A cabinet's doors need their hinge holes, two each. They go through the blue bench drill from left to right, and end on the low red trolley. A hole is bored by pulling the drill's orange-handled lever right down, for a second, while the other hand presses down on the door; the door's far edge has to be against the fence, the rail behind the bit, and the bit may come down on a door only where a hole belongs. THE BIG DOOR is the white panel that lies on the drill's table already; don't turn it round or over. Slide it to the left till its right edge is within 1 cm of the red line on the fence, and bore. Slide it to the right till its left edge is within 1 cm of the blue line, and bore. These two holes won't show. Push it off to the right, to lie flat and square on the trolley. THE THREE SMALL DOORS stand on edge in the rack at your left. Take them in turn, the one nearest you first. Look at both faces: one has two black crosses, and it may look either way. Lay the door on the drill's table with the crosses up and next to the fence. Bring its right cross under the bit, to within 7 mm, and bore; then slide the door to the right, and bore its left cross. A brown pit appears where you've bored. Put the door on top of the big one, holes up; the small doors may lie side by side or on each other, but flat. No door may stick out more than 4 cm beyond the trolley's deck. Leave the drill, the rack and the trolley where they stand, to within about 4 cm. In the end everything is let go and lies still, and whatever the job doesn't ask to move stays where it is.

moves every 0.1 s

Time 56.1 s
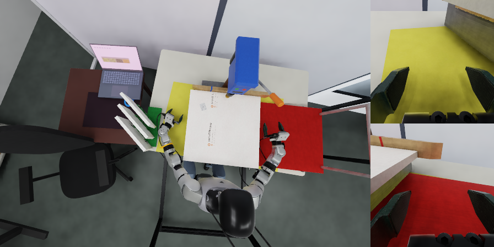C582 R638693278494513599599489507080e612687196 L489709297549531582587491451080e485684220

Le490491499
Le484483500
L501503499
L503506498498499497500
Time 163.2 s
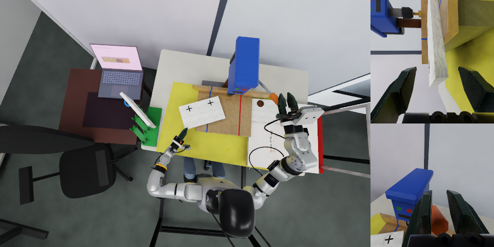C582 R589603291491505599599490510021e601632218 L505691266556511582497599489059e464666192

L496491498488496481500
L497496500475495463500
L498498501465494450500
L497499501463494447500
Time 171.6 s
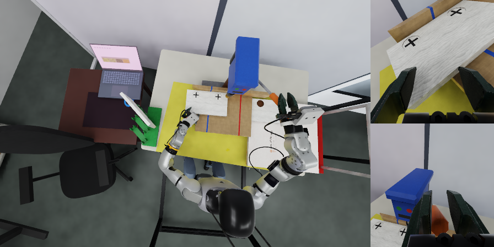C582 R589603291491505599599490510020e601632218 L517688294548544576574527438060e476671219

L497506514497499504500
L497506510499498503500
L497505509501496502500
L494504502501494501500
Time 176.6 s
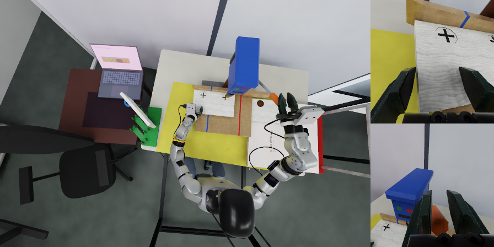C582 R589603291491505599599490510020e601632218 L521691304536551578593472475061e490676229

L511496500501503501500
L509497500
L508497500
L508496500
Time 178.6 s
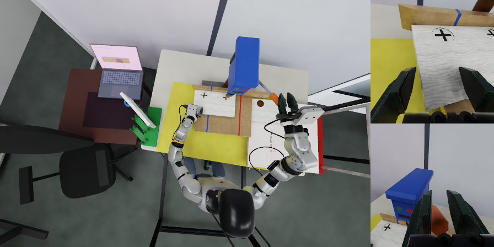C582 R589603291491505599599490510020e601632218 L521690303539549578592481466061e488675228

L501497501
L501497501
L501497501
L501497501
R500506500 L500500500500500501500
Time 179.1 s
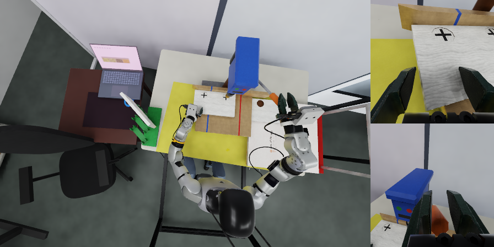C582 R589604291491505599599490510020e601633218 L521690303539549578592482466061e488675228

R500512500 L500503499
R497522494 L498507498498500502500
R496530488 L497511497497500502500
R497539484 L496514496496500502500
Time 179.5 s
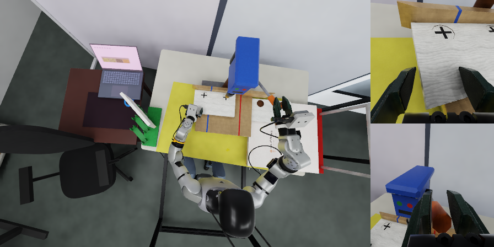C582 R589610289490502600599490510021e605641219 L521691302539549578592482466061e488675227

R497542483 L496516496495499502500
R497542484497500500495 L495520495494499503500
R498541487498500500495 L494524493493499504500
R498541489498499499495 L494528492491499505500
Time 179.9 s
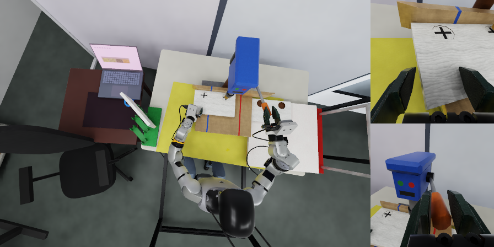C582 R588623284491504600599491509022e610653218 L521691302539549578592482465061e487675227

R498537491499499499505 L493531491491499506500
R499536494 L493531491490499506500
R499536496 L493531490490499506500
R500526497 L493532490490499506500
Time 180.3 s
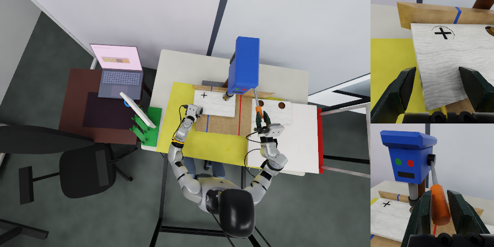C582 R588639283491505599599492510021e612665214 L521691302539548578592482465061e487675227

R499520499 L493531490490499505500
R500520501 L493531490490499505500
R500522502 L493532490490499505500
R500521504 L493531490490499506500
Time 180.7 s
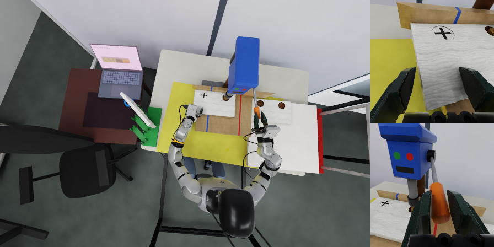C582 R588643283491502600599492509021e613670212 L521691302539548578592482465061e487675227

R499521504497500498500 L493531490490499506500
R500522505497500498500 L493532490490499506500
R500519504 L493531490490499506500
R500516504 L493531490490499506500
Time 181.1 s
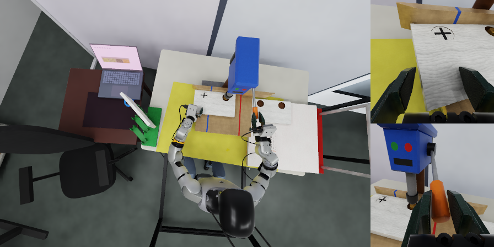C582 R589648284491502600599491509021e613673211 L521691303540548578592482465061e487675227

R500513503 L493532490490498505500
R500511502 L493531490490498505500
R499510502 L493531490490499505500
R499510502 L493532489489499506500
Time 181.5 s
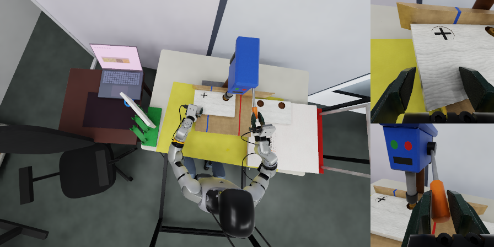C582 R588648284491502600599490509021e613673210 L521691303539548578592482465061e487675227

R499510502497500500500 L493532489489499506500
R499509502497499500500 L493531489489499506500
R499509502497499500500 L493531489489499505500
R499510502497499500500 L493531489490499505500
R499510502497499500500 L493531489490499505500
R499509502497499500500 L493531490490499505500
R499508501497500500500 L492532490489498506500
R499507501497500500500 L493532489489499506500
R499497498497499500500 L493531489490499505500
R498487494497499500500 L493531489490499505500
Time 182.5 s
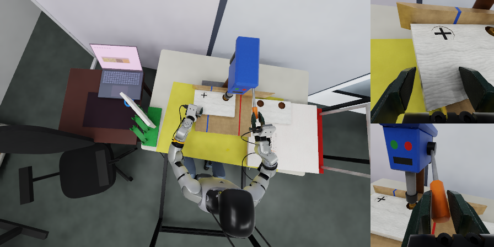C582 R588647284491503600599489509021e613672211 L521691303539548578592482465061e488675227

R498474494 L493531489490499505500
R499465494 L492532490489498505500
R499468495 L492532490489498505500
R500468500 L494527491491499505500
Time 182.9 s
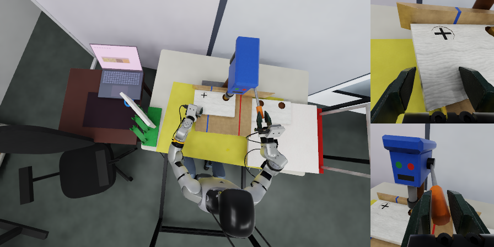C582 R588635282491503600599489509021e612663215 L521691303539548578592482465061e488675227

R500467503 L494523492492499504500
R500466505 L495520493493499504500
R501470510496499500500 L496515494494499503500
R501470513496499500500 L497509496496499502500
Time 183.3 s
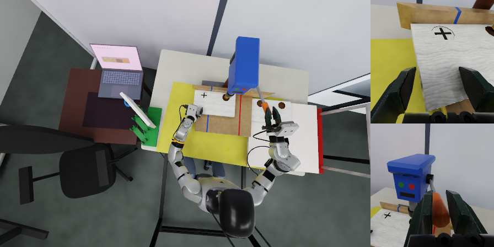C582 R588620284491502600599490509018e609650218 L521691303539548578592482465061e488675227

R501470515497500500500 L498504497497499500500
R502472516 L498501498496497497500
R503472517 L499499499495495493500
R503480515 L499498499495496493500
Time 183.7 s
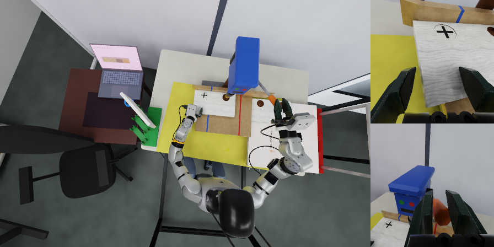C582 R588608287490503599599490510018e605638219 L520691302538550578593480468061e488676228

R503488512 L501496500497496493500
R503492510 L503494501497497494500
R504494506 L509494501498498495500
R504497504 L513497499499501497500
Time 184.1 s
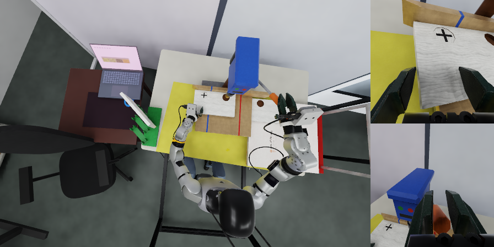C582 R589604291490505599599491510017e601632218 L521690302538550578592473473061e490676228

R502500502 L519499498
L525499497500504499500
R499498499 L532499496500506498500
R500498499 L534498495500507499500
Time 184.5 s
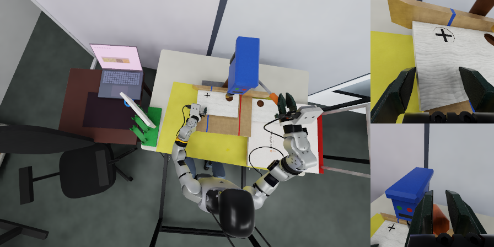C582 R589604291491506599599491510017e601632218 L528690302540550577592472471061e493677230

R499498499 L534498495500506499500
L533499496500506500500
L533499496500506500500
L532499496500506500500
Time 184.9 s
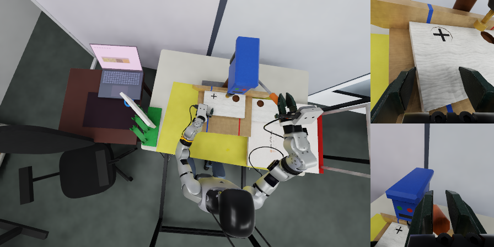C582 R589604291491505599599490510017e601632218 L538690301544550574590472466061e498677231

L532500496500505499500
L531500496500505500500
L532500496500505500500
L532500496500506500500
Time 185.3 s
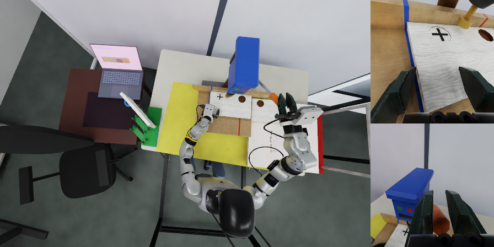C582 R589604291491505599599490510017e601632218 L547690300547550572588472462061e503676233

L530499496500505500500
L527500496500505500500
L524499496500505499500
L516500497500504499500
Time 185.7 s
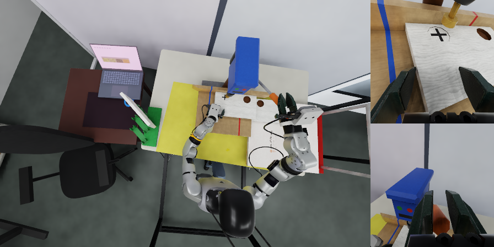C582 R589604291491505599599490510017e601632218 L554690300550550571587472459061e507675234

L514500497500503500500
L514500496500503500500
L512499496500503500500
L511499495500503499500
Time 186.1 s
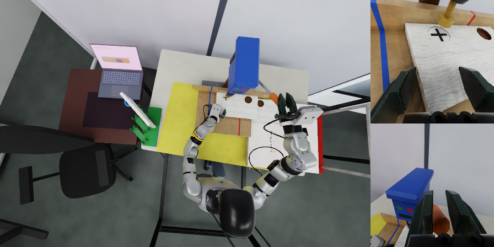C582 R589604291491505599599490510017e601632218 L556690300550550570587472459061e508675234

L508499496
L508499496
L508499496500503500500
L508499496500503500500
L505499495502505502500
L502499494505506504500
L501499494506507505500
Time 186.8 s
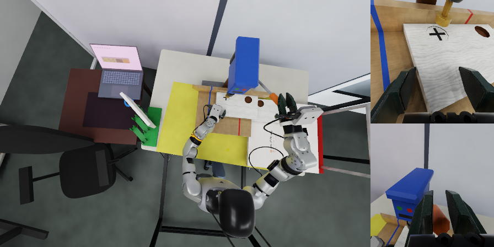C582 R589604291491505599599490510017e601632218 L556690299552549570585475455061e507675234

L499499495506506505500
L497500495506506506500
L499501496504504504500
L502501496502503502500
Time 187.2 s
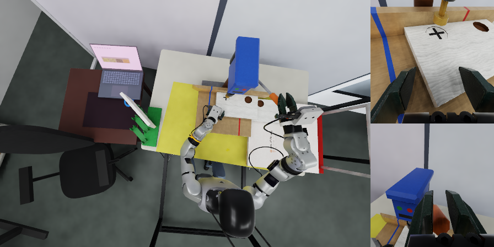C582 R589604291491505599599490510017e601632218 L554689298553548570584482449061e504676233

L503501498
L503501498
L502501499
hold
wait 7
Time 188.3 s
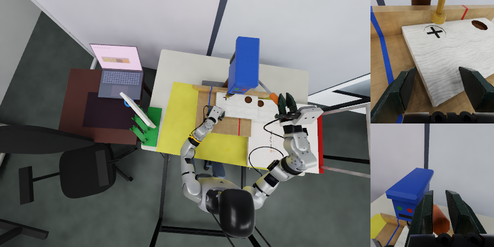C582 R589604291491505599599490510017e601632218 L555690298553548570584482448061e504676233

R500506500 L499502499499500501500
R500512500 L498505499
R498524494 L497509498498500502500
R498532487 L496512498497499502500
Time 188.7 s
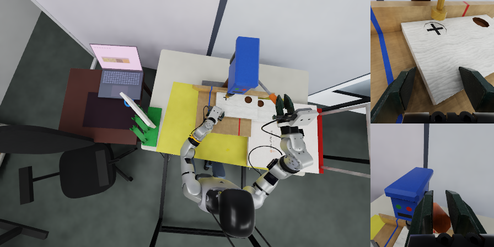C582 R589606291491503600599490509017e603636219 L555691297553549569584483448061e504676233

R498528489 L497509499
R498532489497499500500 L496512498497499503500
R499538488497499500500 L494516497496499504500
R497543486497499500500 L493520496495499504500
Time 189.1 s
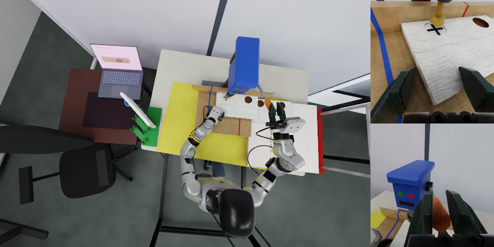C582 R588617285491502600599490509018e608648219 L555691297553549569584482448061e504677233

R497545488497499499500 L492524495494499505500
R498545491 L491529494493499507500
R498539492 L490531494492498508500
R499538495 L489532494492498508500
